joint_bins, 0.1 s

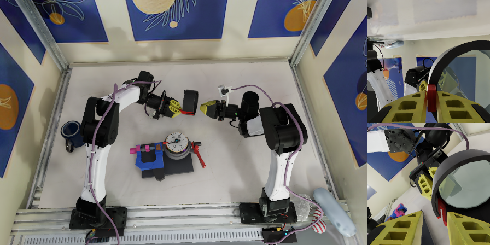R joints 9 116 46 66 -68 36, 385 -88 142, 23 97 -3, 75 -20 -63, 21. L joints -18 133 99 -41 72 -103, 397 5 104, -23 -92 -31, 97 -25 3, 8. Camera -175 -7 977, 51 0 -86, -3 -100 -1

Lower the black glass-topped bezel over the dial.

128 127 128 125 127 124 61 128 129 129 126 129 129 0
